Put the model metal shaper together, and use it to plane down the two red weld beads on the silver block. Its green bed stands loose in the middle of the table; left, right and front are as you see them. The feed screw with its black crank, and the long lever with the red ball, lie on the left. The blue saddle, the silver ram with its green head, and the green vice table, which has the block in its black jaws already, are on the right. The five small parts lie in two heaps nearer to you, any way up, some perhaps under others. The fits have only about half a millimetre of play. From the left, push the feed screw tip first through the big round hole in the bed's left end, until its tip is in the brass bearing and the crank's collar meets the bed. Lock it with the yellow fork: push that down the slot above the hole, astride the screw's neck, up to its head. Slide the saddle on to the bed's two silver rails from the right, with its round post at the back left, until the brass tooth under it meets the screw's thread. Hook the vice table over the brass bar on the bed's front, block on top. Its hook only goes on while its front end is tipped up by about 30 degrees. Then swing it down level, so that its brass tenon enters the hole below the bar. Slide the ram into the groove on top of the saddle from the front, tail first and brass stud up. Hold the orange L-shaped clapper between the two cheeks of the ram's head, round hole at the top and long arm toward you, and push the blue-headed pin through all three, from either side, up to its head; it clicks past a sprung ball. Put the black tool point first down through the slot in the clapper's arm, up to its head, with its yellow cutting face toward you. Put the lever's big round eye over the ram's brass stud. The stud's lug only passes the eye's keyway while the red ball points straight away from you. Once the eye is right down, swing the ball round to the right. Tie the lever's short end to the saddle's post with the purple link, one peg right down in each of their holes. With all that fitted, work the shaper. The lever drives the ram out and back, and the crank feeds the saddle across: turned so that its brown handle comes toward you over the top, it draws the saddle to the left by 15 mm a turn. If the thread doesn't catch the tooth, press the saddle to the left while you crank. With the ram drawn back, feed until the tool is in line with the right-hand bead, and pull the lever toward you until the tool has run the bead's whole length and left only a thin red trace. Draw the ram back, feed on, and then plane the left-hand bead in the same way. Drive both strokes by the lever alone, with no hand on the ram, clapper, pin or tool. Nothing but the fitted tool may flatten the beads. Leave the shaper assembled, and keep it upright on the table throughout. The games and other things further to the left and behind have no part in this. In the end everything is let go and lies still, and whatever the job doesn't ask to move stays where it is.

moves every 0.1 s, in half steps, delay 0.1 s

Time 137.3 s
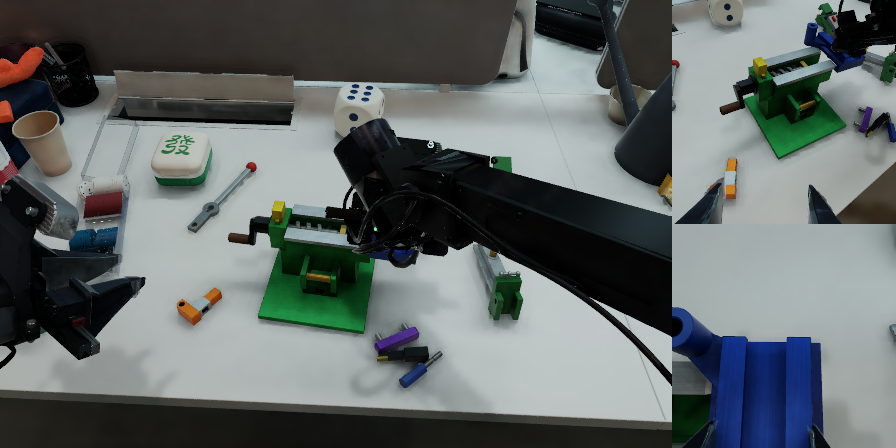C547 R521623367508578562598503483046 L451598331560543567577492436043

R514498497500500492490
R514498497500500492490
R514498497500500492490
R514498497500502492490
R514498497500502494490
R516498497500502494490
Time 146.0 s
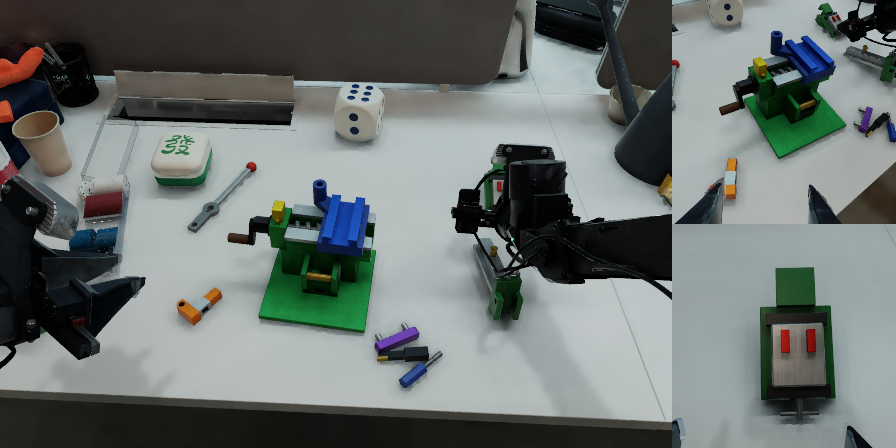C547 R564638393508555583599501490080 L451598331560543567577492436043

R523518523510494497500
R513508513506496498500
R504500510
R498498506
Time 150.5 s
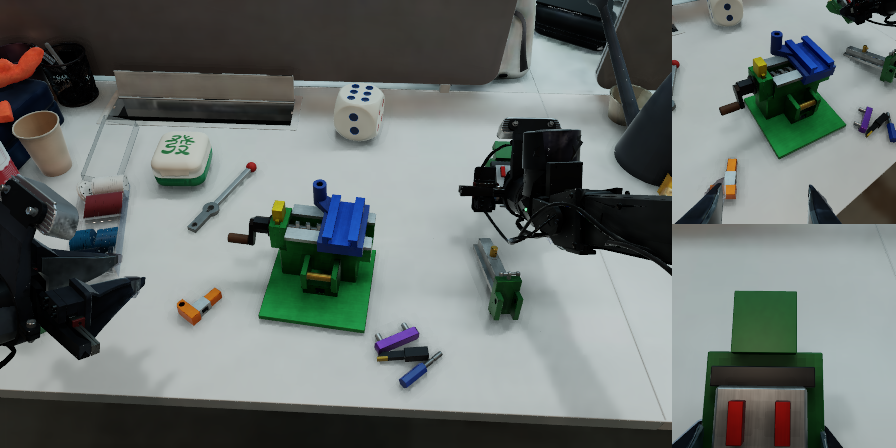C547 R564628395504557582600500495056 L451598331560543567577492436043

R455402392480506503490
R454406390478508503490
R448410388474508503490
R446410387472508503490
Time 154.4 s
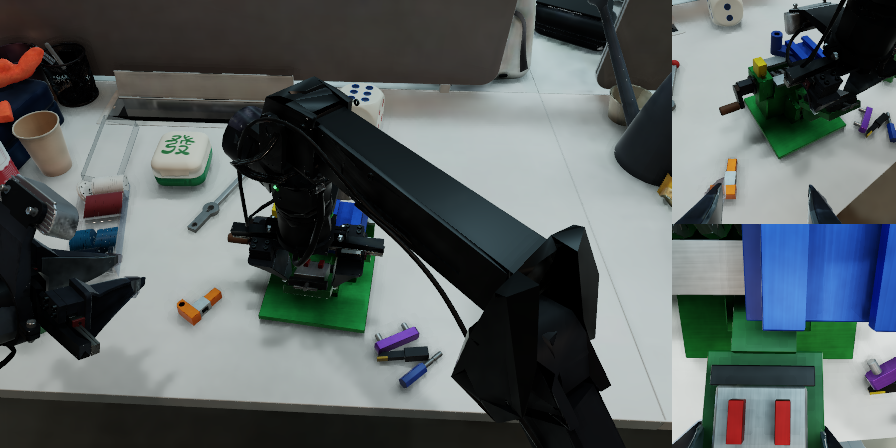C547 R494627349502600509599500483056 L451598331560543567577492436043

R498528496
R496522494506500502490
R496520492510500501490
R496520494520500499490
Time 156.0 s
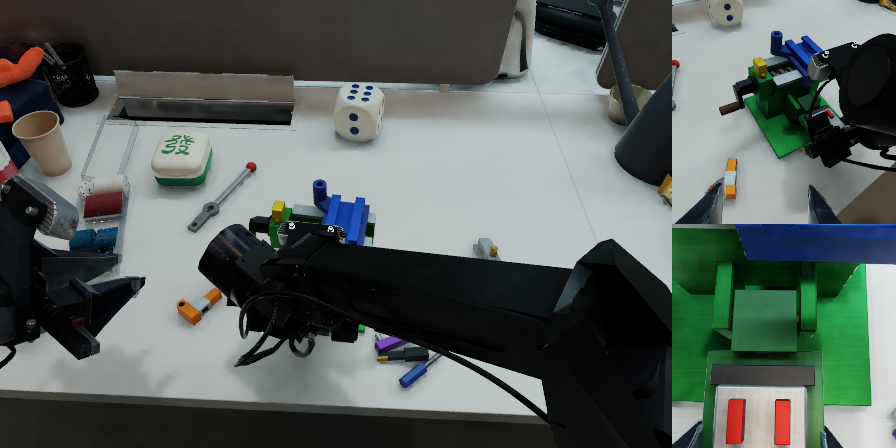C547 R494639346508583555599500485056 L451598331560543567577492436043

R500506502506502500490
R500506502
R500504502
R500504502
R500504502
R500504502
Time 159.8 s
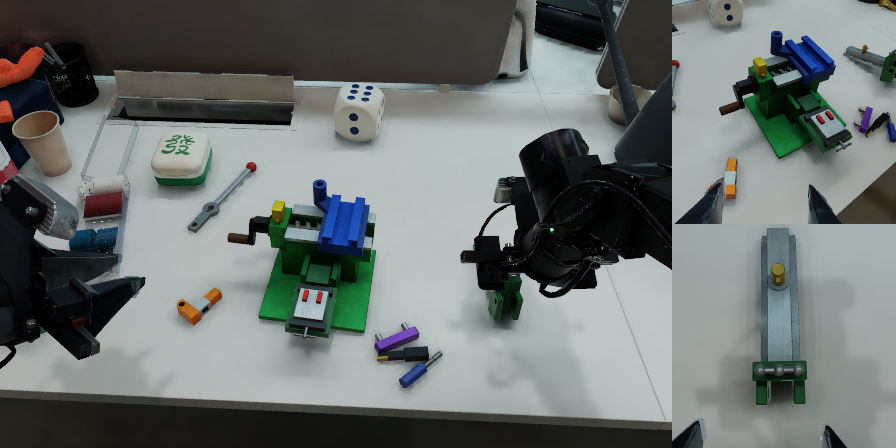C547 R558630352500592538600500500059 L451598331560543567577492436043

R502504506
R494502506
R494502506
R496502506
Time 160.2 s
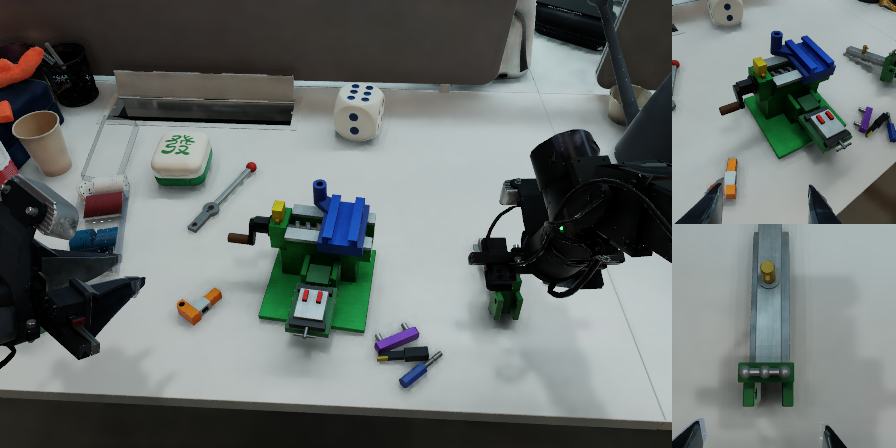C547 R560631352499593537600501501059 L451598331560543567577492436043

R496500504
R498500504
hold
hold
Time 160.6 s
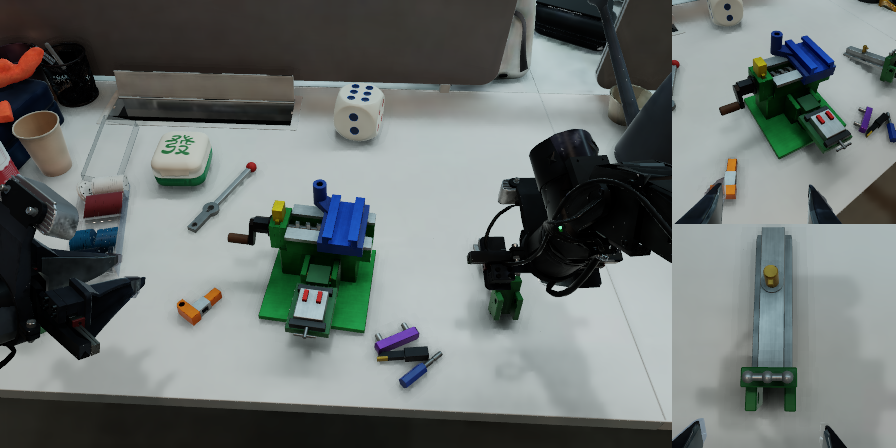C547 R559631353498593538600501501059 L451598331560543567577492436043

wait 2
R500518508
R499532514
R501538514
R501532510
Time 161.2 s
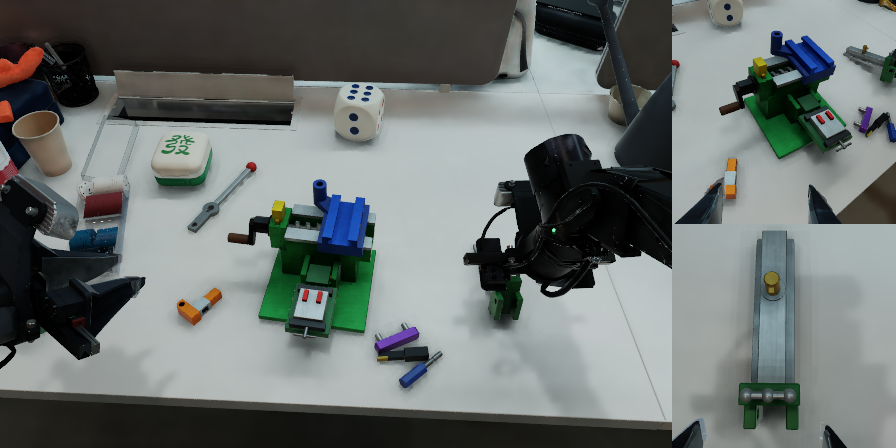C547 R559634355498593538600501502059 L451598331560543567577492436043

R502520506
R502516506
R502516504
R502520504
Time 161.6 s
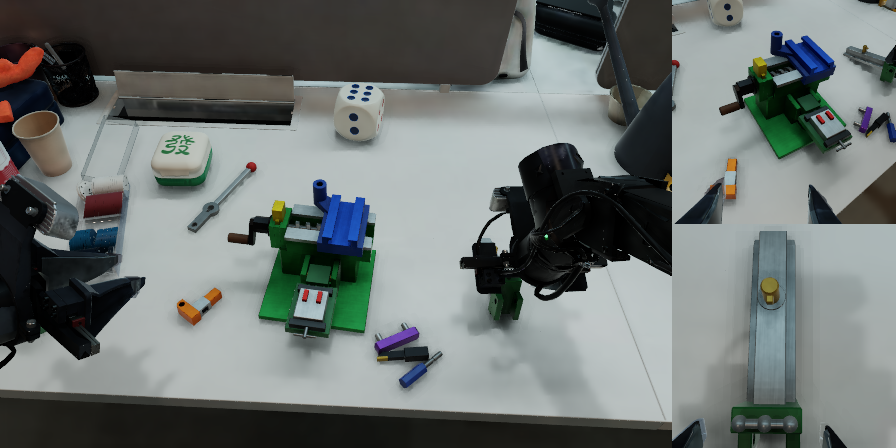C547 R559638356498592538600501502059 L451598331560543567577492436043

R502518504
R500518504
R500518502
R502514500
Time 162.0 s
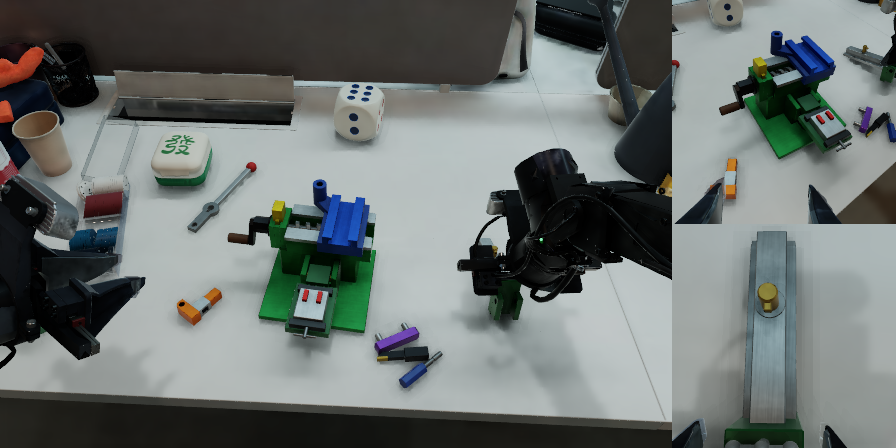C547 R559641358498592538600501502059 L451598331560543567577492436043

R502510498498500498460
R502504498498500498460
R502504498498500498460
R502502498500500500467
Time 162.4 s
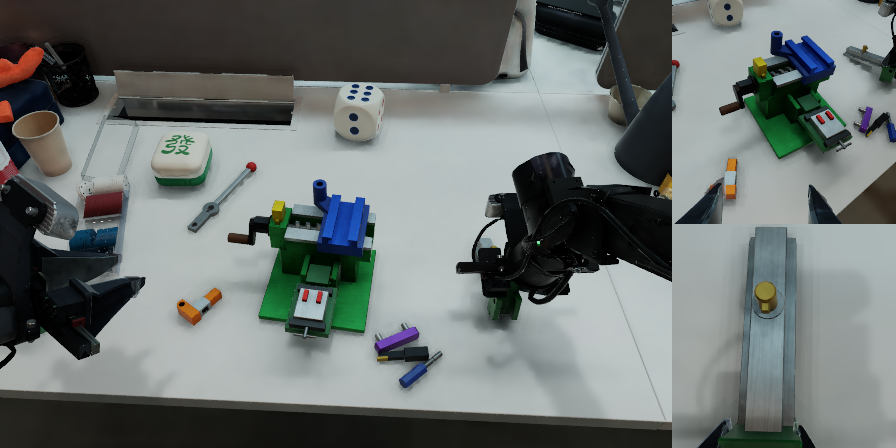C547 R559642358498593538600501502034 L451598331560543567577492436043

R502502496500500500467
R502502498500500500467
hold
hold
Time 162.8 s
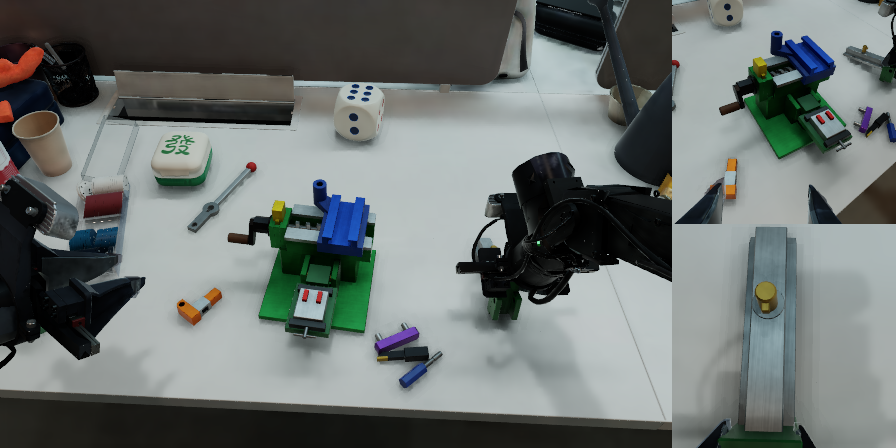C547 R559642358498592538600501502034 L451598331560543567577492436043

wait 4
R500476498 L498518508494500506518
R500452500 L499536518487498515518
R484424493502502500490 L496570534473498527510
R468404494510502499490 L492594544462498536500
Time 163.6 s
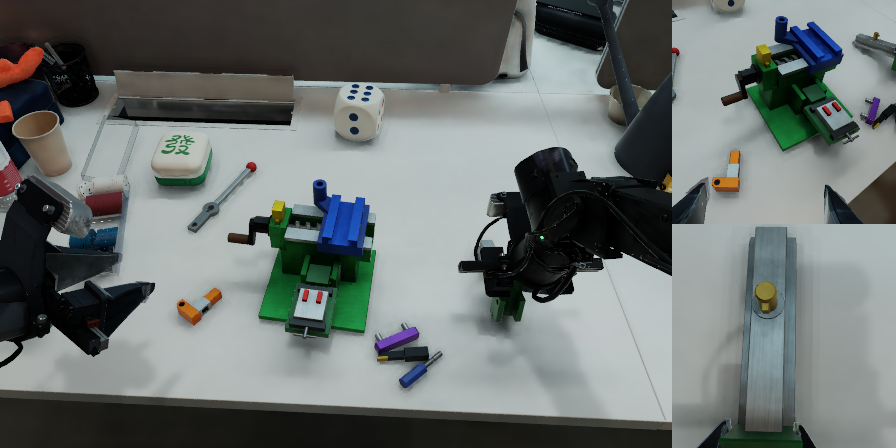C547 R559639356499594535600501502034 L451602333557550565578493437059

R435390477512506501490 L491612553456498544500
R414384462512508501490 L491618555452498548500
R395390451514512501490 L490608549458500544500
R391402445516516501490 L488596543462500540500
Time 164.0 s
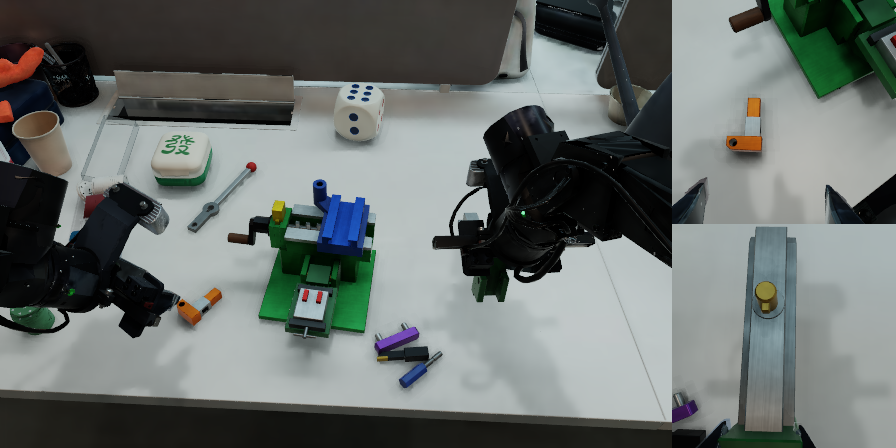C547 R549622352499592540600500502034 L450621342541577548580495440060

R385428440516518501490 L492574530470500532500
R381446438516520501490 L493560522475500525500
R379480438518522501490 L495542512481500519500
R379508442520522501490 L494532508487500515500
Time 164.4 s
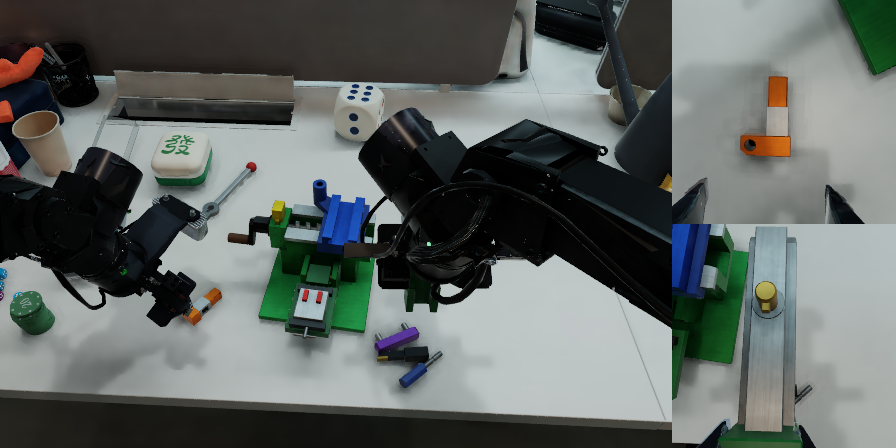C547 R522609338502588547600499497034 L449637350522593529580499441060

R397532451518520501490 L496516500492500508500
R412538464518520503490 L498506496496500504500
R437532483518518503490 L498500494
R454526494516514503490 L498500494
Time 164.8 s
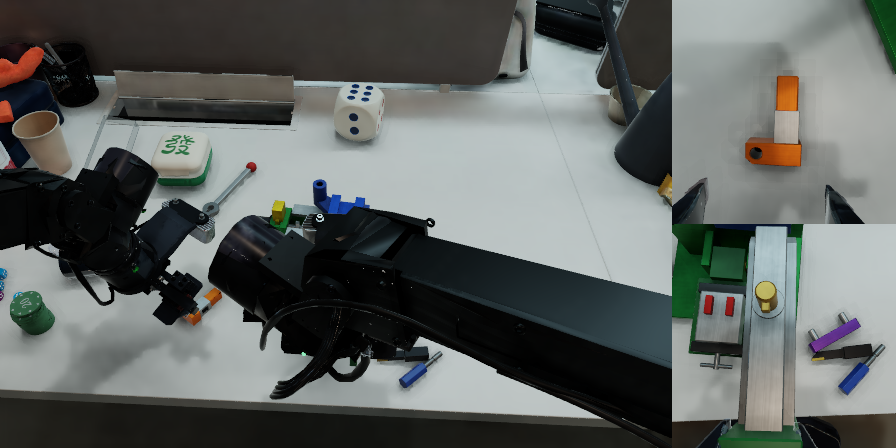C547 R502618326507585552599499490034 L448640351518595526581501441060

R477508519514510503490 L498502494
R492496538514508501490 L498502494
R502486542512506499490 L500500496
R502482538512502499490
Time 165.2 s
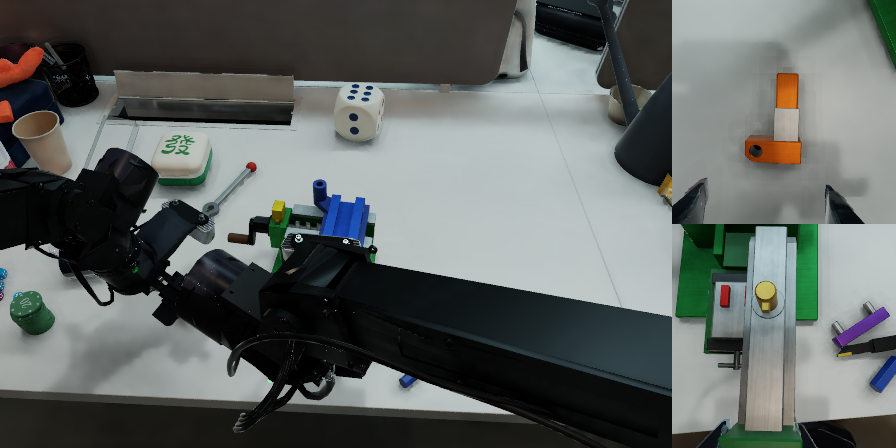C547 R498623328508584553599500485034 L448640351518595525580501441060

R501482524510502499490
R499482516510502499490
R499484512508502500490
R499482512508502500490
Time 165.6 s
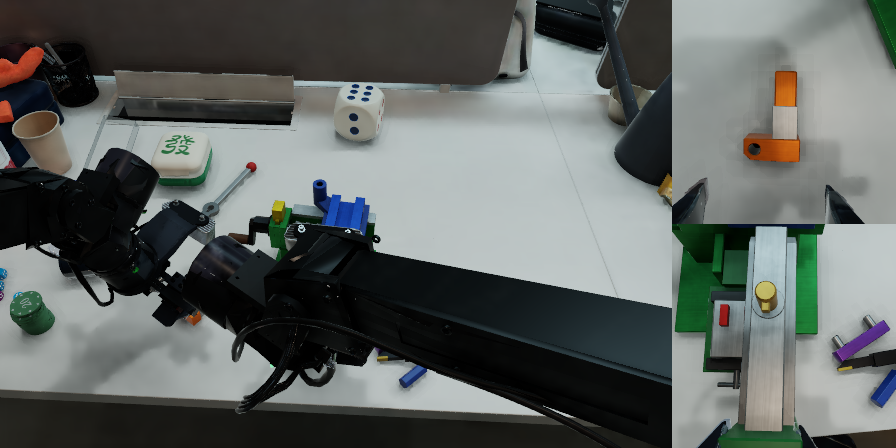C547 R498623330508584554599500484034 L448640351518595525580501441060

R499484510508502500490
R501484510508502500490
R502488508508502500490
R500490506
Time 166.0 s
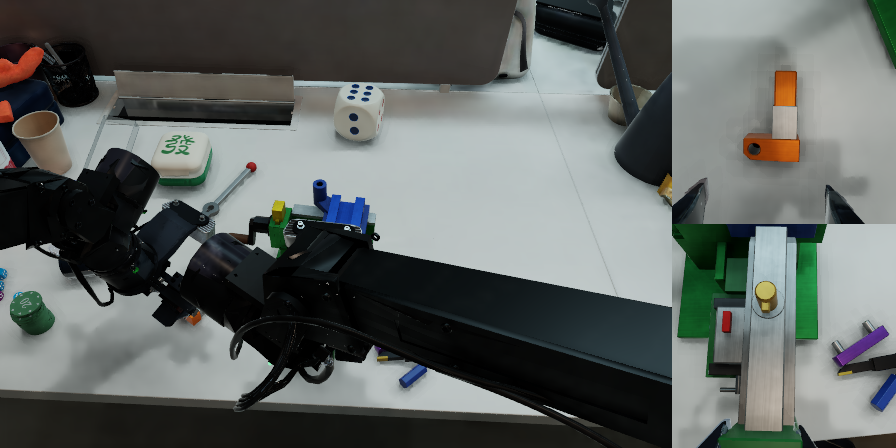C547 R498622331509583556599500484034 L448640351518595525580501440060

R498492504
R500494502
R500496500
hold
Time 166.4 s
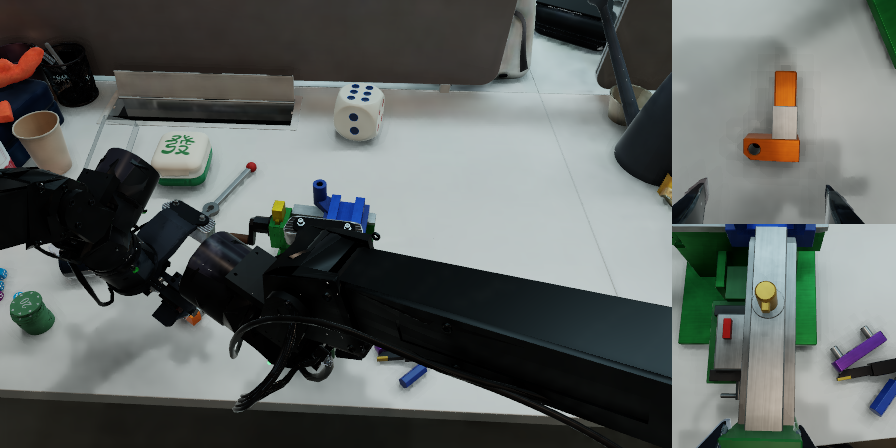C547 R498621332509582557599501484034 L448640351518595525580501440060

hold
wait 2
R500500502 L504524506498502500500
R500498504 L506542510
R498496506 L509548512
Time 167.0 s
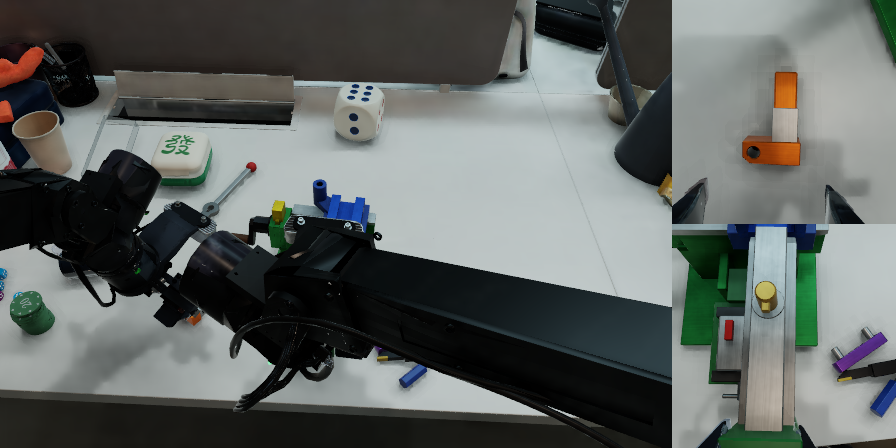C547 R498621332509581557599501484034 L448642351517595524580500440060

R498496504 L506528508
R500500504 L506522508
R502504504 L506524508
R502502506 L506528506
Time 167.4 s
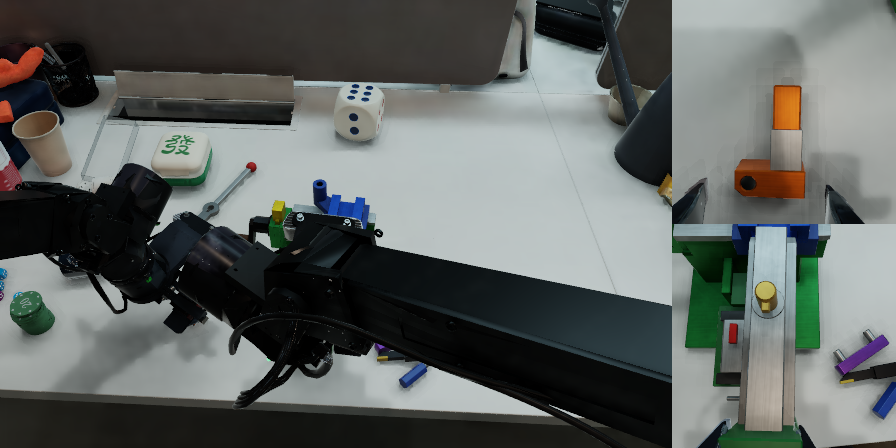C547 R498620332508581558599502484034 L449648353517595524580500440060

R500502506 L504522506
R498502504 L504516504
R498504504 L502510502500500498460
R500506506 L502506500500500500460
